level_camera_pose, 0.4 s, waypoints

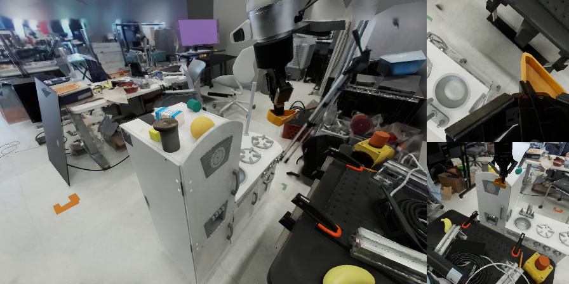R 166 180 403, 30 95 1, 0 1 -100, 2. Camera 367, 0 57 82, 100 0 0
R541545351530595501500501400002

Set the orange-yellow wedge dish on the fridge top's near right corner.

R509540371531595493477500403000
